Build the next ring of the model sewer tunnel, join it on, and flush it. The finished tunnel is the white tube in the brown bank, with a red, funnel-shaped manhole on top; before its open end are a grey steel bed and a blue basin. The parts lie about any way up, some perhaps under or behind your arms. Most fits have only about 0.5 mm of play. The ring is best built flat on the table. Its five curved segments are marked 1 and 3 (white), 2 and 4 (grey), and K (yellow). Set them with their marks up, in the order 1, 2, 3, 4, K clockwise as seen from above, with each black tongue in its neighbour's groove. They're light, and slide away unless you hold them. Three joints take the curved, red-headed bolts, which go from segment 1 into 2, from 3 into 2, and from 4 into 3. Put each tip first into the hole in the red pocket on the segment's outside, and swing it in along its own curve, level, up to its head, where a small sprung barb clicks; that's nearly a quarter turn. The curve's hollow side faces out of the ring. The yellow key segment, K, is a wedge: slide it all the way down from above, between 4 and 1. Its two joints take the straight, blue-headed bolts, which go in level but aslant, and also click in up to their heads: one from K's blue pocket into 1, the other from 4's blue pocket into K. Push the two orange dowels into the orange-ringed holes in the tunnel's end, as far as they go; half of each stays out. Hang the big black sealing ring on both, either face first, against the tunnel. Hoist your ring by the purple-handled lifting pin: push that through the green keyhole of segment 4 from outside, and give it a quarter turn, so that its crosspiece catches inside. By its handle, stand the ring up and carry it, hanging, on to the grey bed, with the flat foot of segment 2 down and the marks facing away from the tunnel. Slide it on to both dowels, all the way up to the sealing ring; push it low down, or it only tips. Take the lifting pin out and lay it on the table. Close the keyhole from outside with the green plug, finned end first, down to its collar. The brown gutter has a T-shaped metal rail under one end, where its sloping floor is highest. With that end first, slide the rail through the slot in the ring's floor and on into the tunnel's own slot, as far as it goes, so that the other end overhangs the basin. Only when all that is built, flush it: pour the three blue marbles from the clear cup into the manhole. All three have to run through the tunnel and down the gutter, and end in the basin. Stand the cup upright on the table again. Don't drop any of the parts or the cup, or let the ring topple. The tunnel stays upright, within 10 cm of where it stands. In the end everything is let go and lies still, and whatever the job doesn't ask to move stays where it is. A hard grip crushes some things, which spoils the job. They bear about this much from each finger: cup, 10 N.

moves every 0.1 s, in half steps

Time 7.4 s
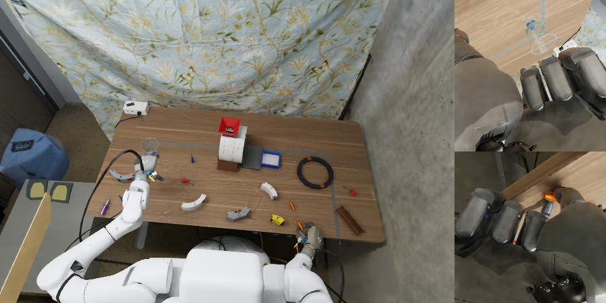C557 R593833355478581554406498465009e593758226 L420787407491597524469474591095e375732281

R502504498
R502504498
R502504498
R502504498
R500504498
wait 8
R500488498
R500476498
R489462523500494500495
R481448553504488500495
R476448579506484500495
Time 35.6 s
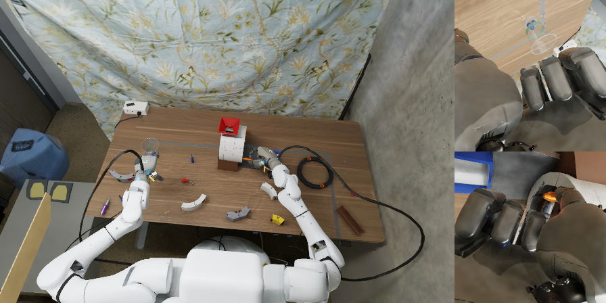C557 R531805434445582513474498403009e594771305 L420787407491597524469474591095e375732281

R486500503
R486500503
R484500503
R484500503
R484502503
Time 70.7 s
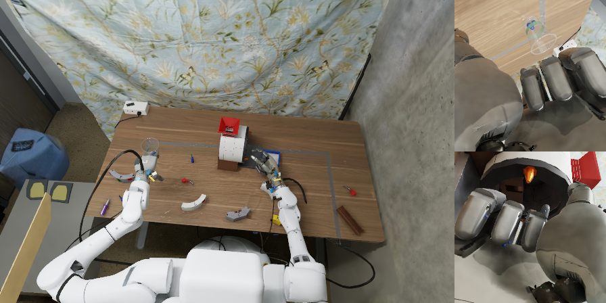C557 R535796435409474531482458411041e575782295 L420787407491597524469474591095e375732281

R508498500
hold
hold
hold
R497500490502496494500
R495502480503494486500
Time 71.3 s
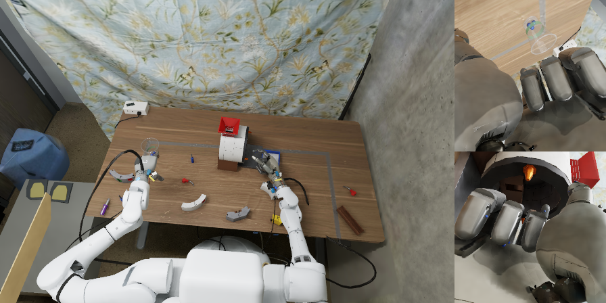C557 R536796434407476529482460410041e577781294 L420787407491597524469474591095e375732281

R490508467505490474500
R483512455506488466500
R483514449508486463500
R481514447508486463500
R483514449508486463500
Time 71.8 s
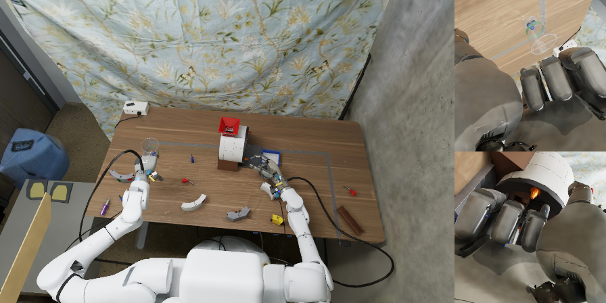C557 R532798424402503519481471406041e586780288 L420787407491597524469474591095e375732281

R483512449508486463500
R483514449506486464505
R481512447506486464505
R481512447508486463500
R481512447508486463500
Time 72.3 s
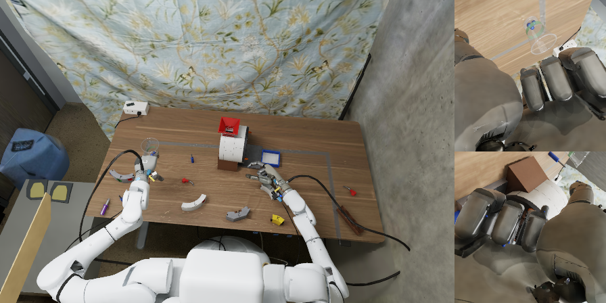C557 R529801412406533509485483403045e596775281 L420787407491597524469474591095e375732281

R481512447506486464500
R481510447508486463500
R481510447508486463500
R481512447506486464500
R481512447506486466500
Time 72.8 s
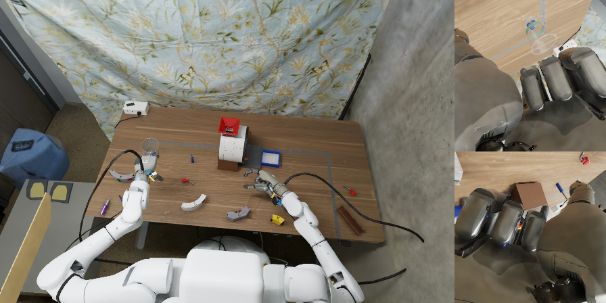C557 R525804400421561502492493401045e605769276 L420787407491597524469474591095e375732281

R479510445508484465500
R479512445508484463505
R479512445508486463505
R477510445506486464500
R477510443506484466500e527470509
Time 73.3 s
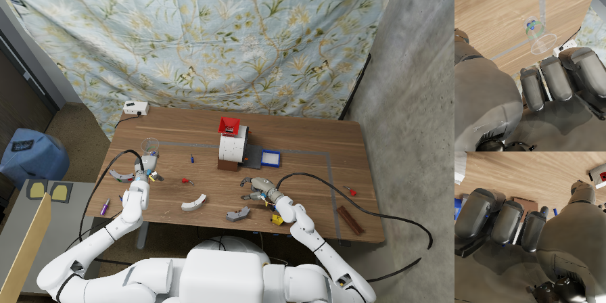C557 R522807388445583499502500400049e612763275 L420787407491597524469474591095e375732281

R477508445506484466500
R479508449508484463500
R475506447508484465500
R473506447508484465500
R480504467503490480500
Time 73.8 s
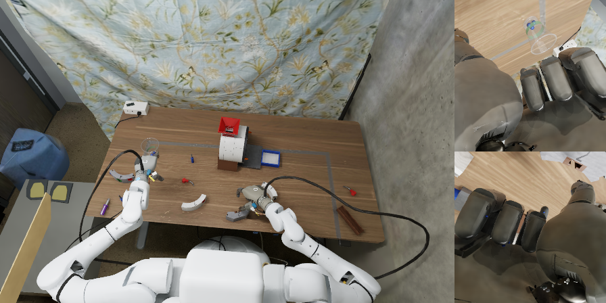C557 R518810376473596500515504401049e615760279 L420787407491597524469474591095e375732281

R480502469503492484505
R488504473505492480505
R480504465503490480500
R485502481501494490500
R485498485502494492500
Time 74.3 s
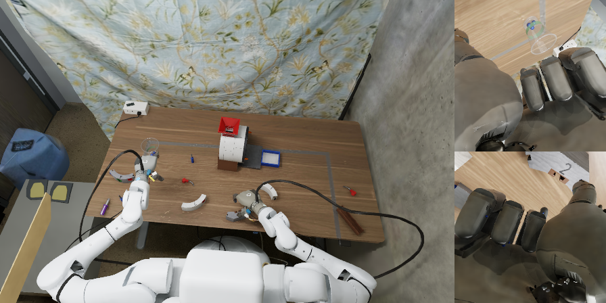C557 R516811370488599501521504402053e613761281 L420787407491597524469474591095e375732281

R491500486503496490500
R487500485503496490500
R487502483502494492500
R487500483502494492500
R489500487503496490500
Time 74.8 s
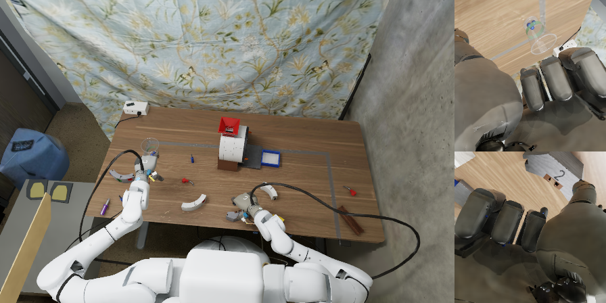C557 R515812367497600503524504403053e611763282 L420787407491597524469474591095e375732281

R487500489502496494500
R490500493
R496498498
R496496500
R496498500
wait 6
R500512500
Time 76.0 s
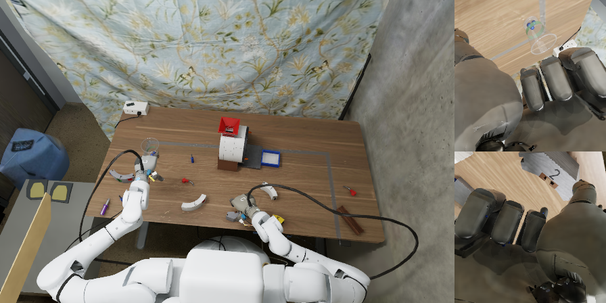C557 R514812365499600504526504404054e610764283 L420787407491597524469474591095e375732281

R500524500
R502540500
R502546496
R502544494
R502528494
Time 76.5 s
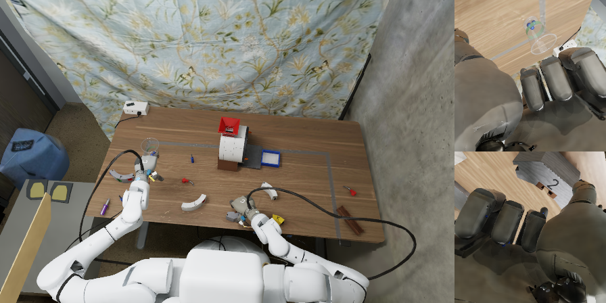C557 R514819366499600504526505404054e610765281 L420787407491597524469474591095e375732281

R502522496
R500522496
R500524494
R500522494
R500514496
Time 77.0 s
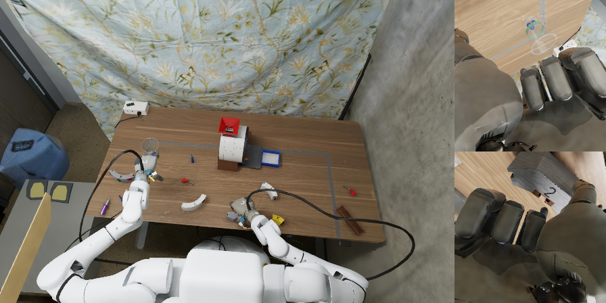C557 R514823366499600504526504404054e609766280 L420787407491597524469474591095e375732281

R500516496
R500518496
R500518496
R500512496
R500506496
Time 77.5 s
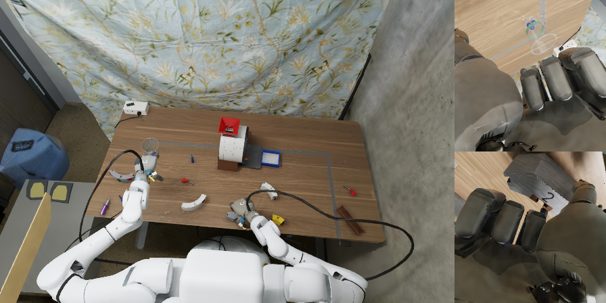C557 R514825366499600504526504404054e609766280 L420787407491597524469474591095e375732281

R500504496
R500504496
R500504498
hold
hold
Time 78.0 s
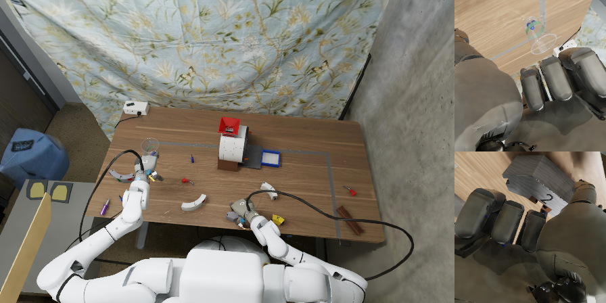C557 R514826366499600504526504404054e609766280 L420787407491597524469474591095e375732281

hold
hold
R500500500500500500460
R500500500500500500460
R500500500500500500471
R500500500500500500472
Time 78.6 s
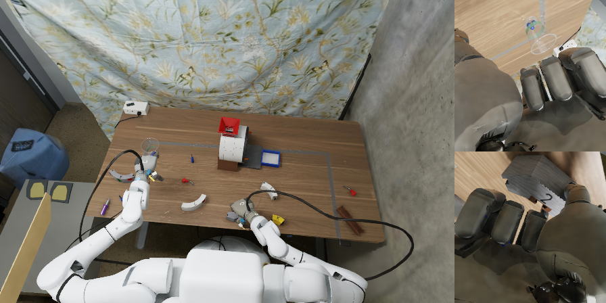C557 R514826366499600504526504404033e609766280 L420787407491597524469474591095e375732281

R500500500500500500472
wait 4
R500486500
R500472500
R504462504502492500490
R511458511504482500490
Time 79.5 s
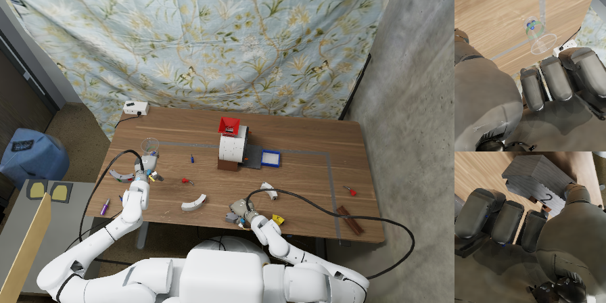C557 R513823364498600502530502405033e611764281 L420787407491597524469474591095e375732281

R521466519504470498490
R527472524506464498490
R536478530506462498490
R538482530506462496490
R536484530506462496490
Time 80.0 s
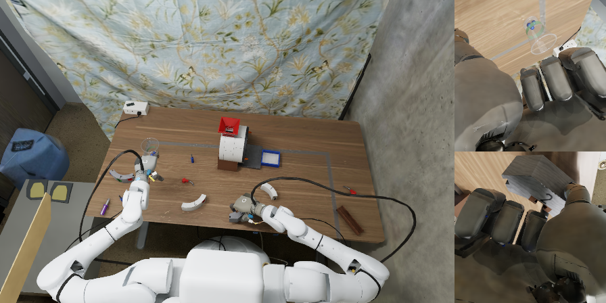C557 R516819365497600501560503420033e621749288 L420787407491597524469474591095e375732281

R532482530506462498490
R532482530504462498490
R532482530504462498490
R526490529504466498490
R517498523504470500490
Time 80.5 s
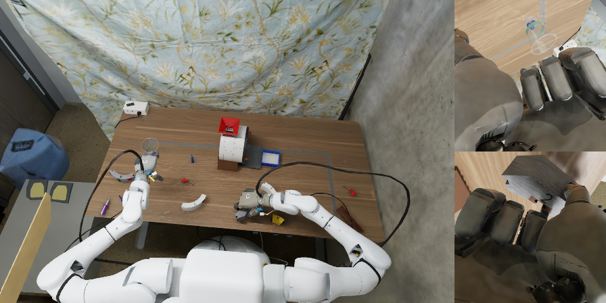C557 R522817368497600501583503445033e621745297 L420787407491597524469474591095e375732281

R509508518504484500490
R505514514
R500514506
R500514502
R500514502
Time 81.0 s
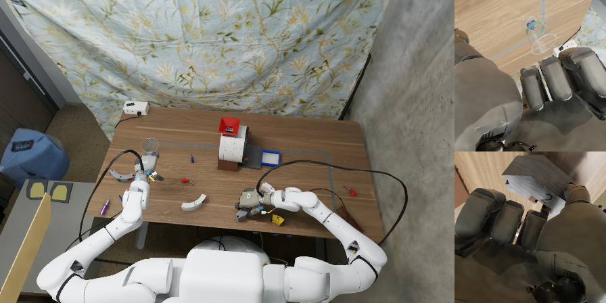C557 R524820370497600502586503448033e620746300 L420787407491597524469474591095e375732281

R500516500
R500514500500498500490
R500510500
R498502502
R498498504
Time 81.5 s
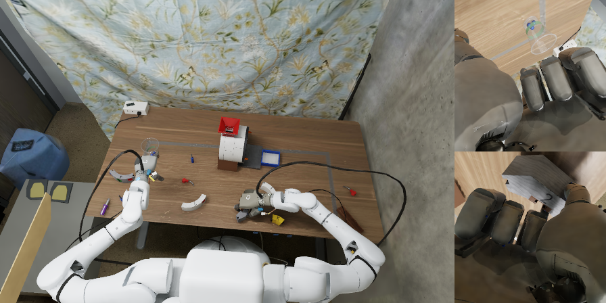C557 R523823369497600502586503449033e619748300 L420787407491597524469474591095e375732281

R500498504
R500498504
R500498504
R500498504
R500498504
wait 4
R500502500
R500506500
R500512500
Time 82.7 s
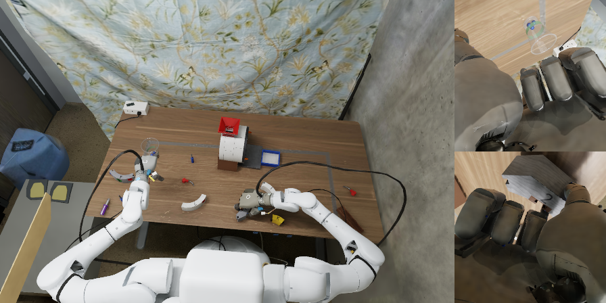C557 R523823370497600503586504449033e619748300 L420787407491597524469474591095e375732281

R500516498500500502490
R500512496
R500512496
R500512496
R500508496
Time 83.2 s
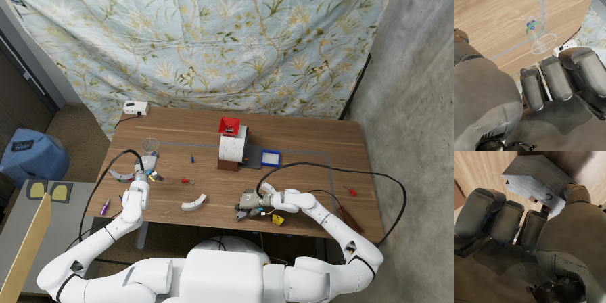C557 R524826371497600503586504449033e618749300 L420787407491597524469474591095e375732281

R500506496
R500504496
R500504496
R500502496
R500502496
R500502496
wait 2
R500500498498500500519
R500500500500500500519
R500500500500500500516
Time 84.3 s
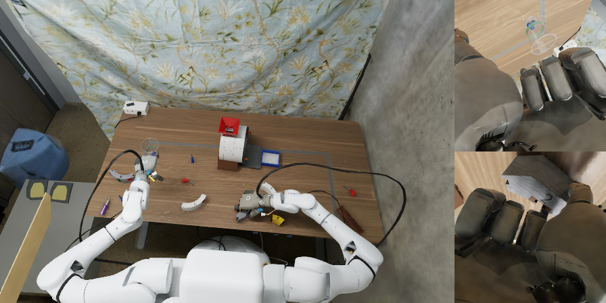C557 R523826370496600502586504449043e618749300 L420787407491597524469474591095e375732281

R500500502
R500500502
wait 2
R500490500
R502480500
R504454500500500500505
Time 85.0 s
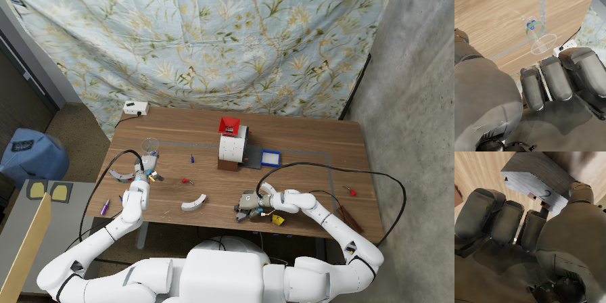C557 R523824369496600501586504449045e619748300 L420787407491597524469474591095e375732281

R506430504502500500505
R504450508
R507480510
R504498504
R504498502
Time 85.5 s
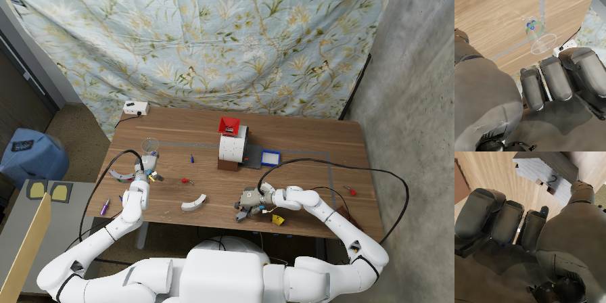C557 R523816369496600502586505449048e621745299 L420787407491597524469474591095e375732281

R502498502
R502498504
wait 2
R518490503502506500500 L486506503496502504500
R532484504504514502500 L474514505493504510500
R554476505504522504500 L456522508489504519489
R564474500504524504500 L449528511487506523489e501498514
R564478498504522500500 L451526511489506523500e502510508
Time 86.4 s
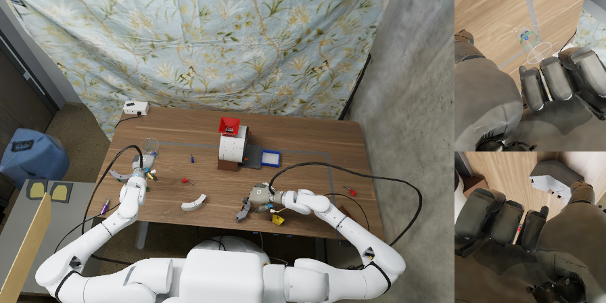C557 R534810372493600507577510437048e627734291 L412792409479596517476478595084e375729284

R564480496502522500500 L451528511489504519493
R566476498502524502500e513438441 L451528511487504521493
R564480498504522502500e502476430 L451524511487504521500
R564476496504526504500e497508408 L453524511487506523493e503510518
R578470498504532506500e487552381 L449528511487506523492e505520516
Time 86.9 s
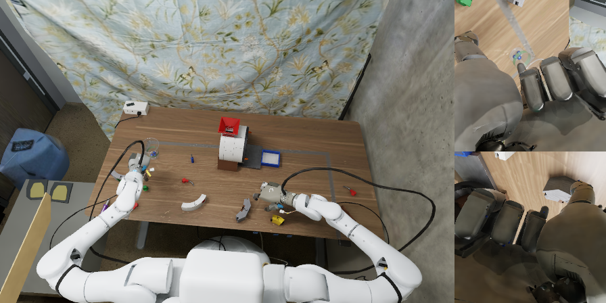C557 R544804373493599512567514427048e629726279 L400799411462592508484485598071e375728288

R586466499504536506500e481570371 L457528510489504517500
R604464500504540506500e474574365 L453522513489504521493
R610464502504540506500e471560377 L447524513487506523493e505514524
R582470501504532506500 L451524513487506521500e509532516
R562470502506526506500 L455526513489504517493
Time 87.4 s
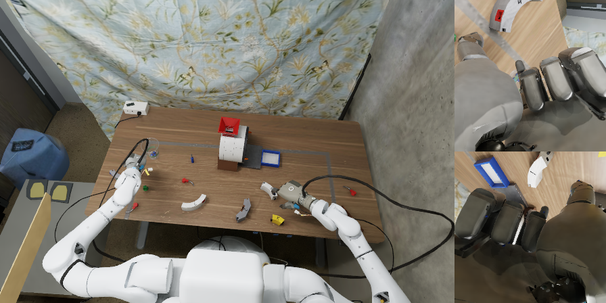C557 R563796375493598518545520413048e624738257 L388806413447585501491493599060e376731293

R560470503506524504500 L457524512489504519492
R556474503504524504500 L457522512489504519500e511532517
R534486502502514502500 L474512509493502510500e512538507
R528490500502512502500 L482512507494502506493
R528488500502512502500 L478508509496502508493
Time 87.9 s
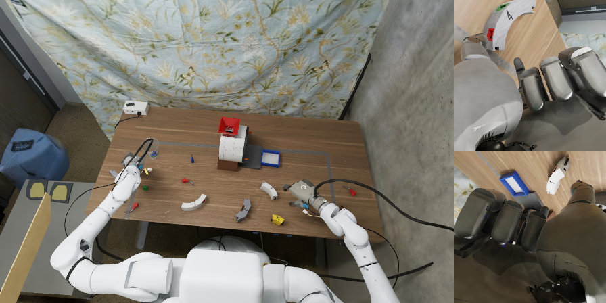C557 R573790376494597523531523408048e621741248 L380810415437577497495500600048e378737296

R528488500502512504500 L476510507497502510500
R524490499502510502500 L482512503494502508500e510526505
R518494499500508502500 L488510501494502506500e510528503
R516494499500506502500 L490506503
R514496499500506502500 L488502507498500504500
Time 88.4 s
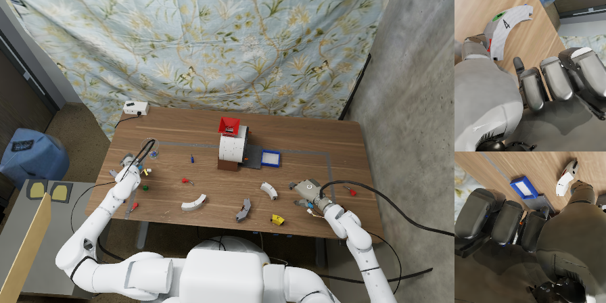C557 R578788377494597525524525406048e619742245 L376813415432573495496503600047e379741297

R516496499500506502500 L486502507
R514496499500506502500 L490506505498500504500
R510496499 L492506500
R504500498 L498504500e506514500
Le506512498
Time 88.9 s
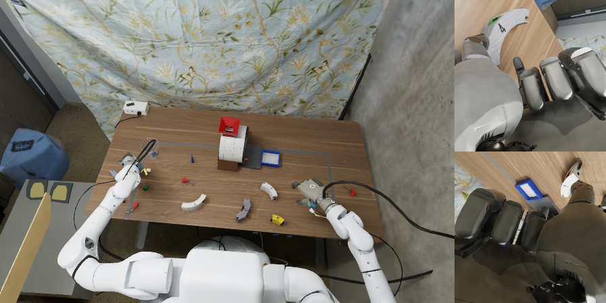C557 R581787377495597525521526406048e618743244 L374813416430571495496504600047e380742298

R500502496
R500502498
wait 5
L496512500498502500500
L492524500
L488534503
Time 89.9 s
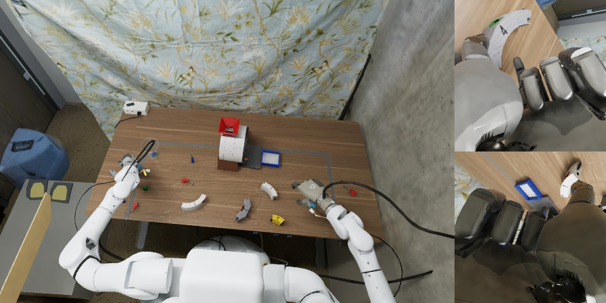C557 R581787377494597525521526406048e618743244 L373816416430571494497505600047e381743298

L490538503500502500500
L492536500
L496522500
L496518500
L494514502
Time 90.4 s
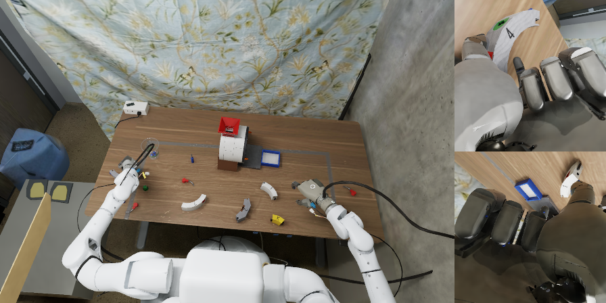C557 R581787377494597525521526406048e618743244 L370822416430571495497505600047e382745299

L494516500
L496516500
L500510500
L498510500
L496512502
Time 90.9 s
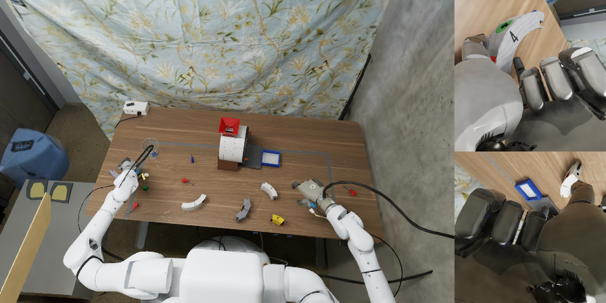C557 R581787377494597525521526406048e618743244 L369825416430571495497505600047e382746299

L496514500
L500508500
hold
hold
hold
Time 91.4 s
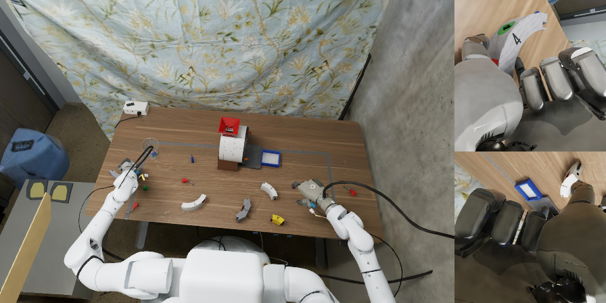C557 R581787377494597525521526406048e618743244 L369827416430571495497505600047e383747299

L502500502500502500460
L502500502500502500460
L500500500500500500482
L500500498500500500482
L500500498500500500482
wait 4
L500488500
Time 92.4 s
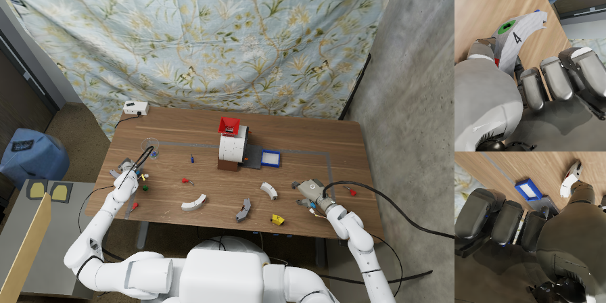C557 R581787377494597525521526406048e618743244 L369827416430571495498505600021e382746299

L500476500
L498444502
L496418504
L512414503502508502490
L530422498502516502490
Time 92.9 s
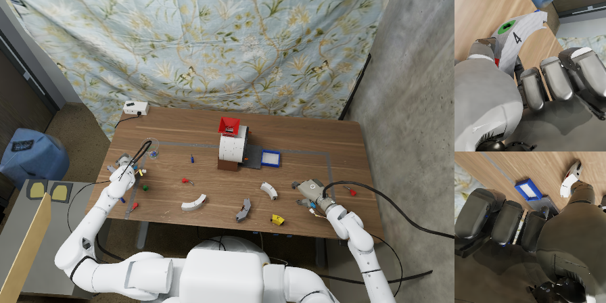C557 R581787377494597525521526406048e618743244 L371813415430572497501505600021e379740297

L553458487502524502490
L563484482502530502490e496500466
L557504479498526500490e502520468
L559506479498524498490
L563496482502526500490
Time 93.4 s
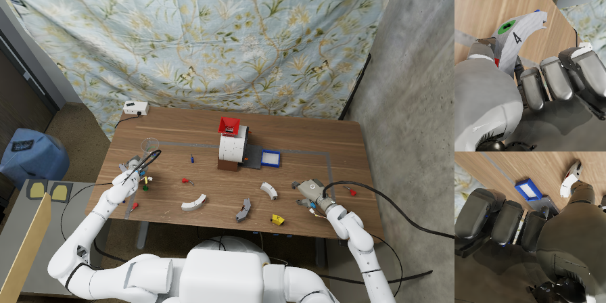C557 R581787377494597525521526406048e618743244 L386810411431571513524505597021e377737290

L557496485502524500490
L557500481500526500490e503516478
L563498480500528502490e505520478
L559496485502524498490
L559496487502524498490
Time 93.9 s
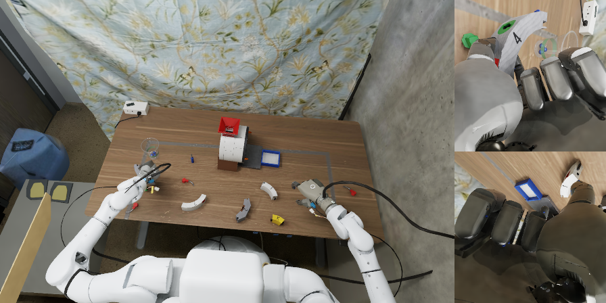C557 R581787377494597525521526406048e618743244 L401809407436571529545504589021e377738286

L563498484500528500490
L557498485500524500490e504512492
L555496485502524500490e505516490
L565494484502528498490
L559494487502524500490
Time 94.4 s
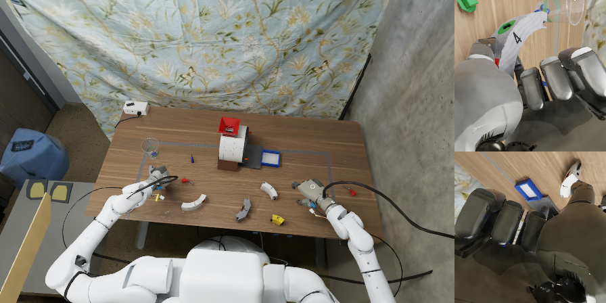C557 R581787377494597525521526406048e618743244 L416809403445572543564504577021e377739284

L555496487500524502490
L565498484500528500490e504508504
L559498485500526500490e506516502
L561494489502524498490
L567494488502528500490
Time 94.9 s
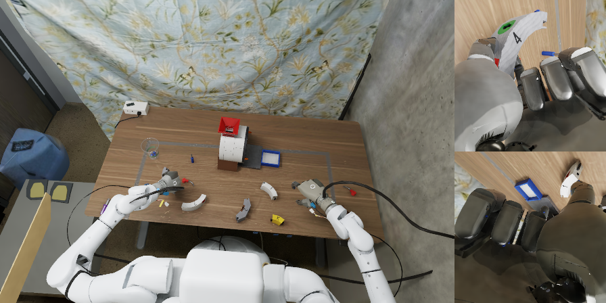C557 R581787377494597525521526406049e618743244 L431809399455572554580504560021e378740285

L561496489502526500490
L559496487502526500490e505510514
L565496486502528500490e507516516
L563494488500524498490
L564492490502524498490
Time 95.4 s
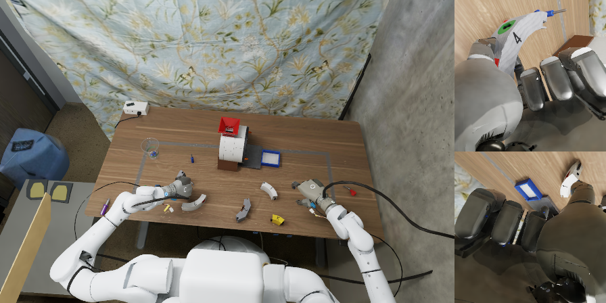C557 R581787377494597525521526406049e618743244 L446810394469572562591504541021e378741289

L568492490502528500490
L559494489502526500490
L560494491502526500490e511520525
L565494488502528500490e516526529
L565492488502524498490
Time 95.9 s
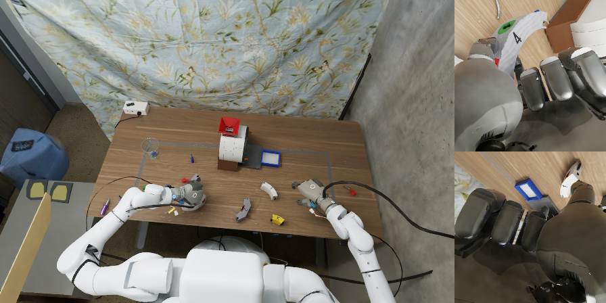C557 R581787377494597525521526406049e618743244 L459810390482572567598505521021e380743295

L566490490502526498490
L571492488502528498490
L566492490502524498490
L566492490502526498490
L569494488502530500490
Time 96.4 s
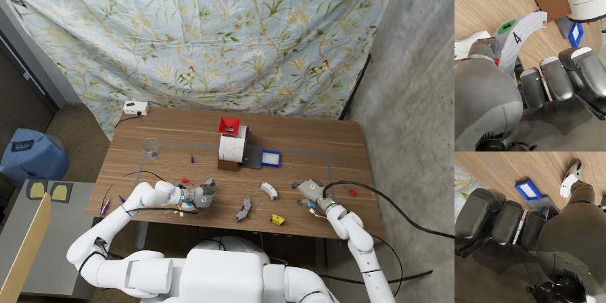C557 R581787377494597525521526406049e618743244 L476810386500571570600504496021e384747303

L564492490502524498490
L542512498502514498490
L520532503502508500490
L514542497
L514530497498504498490
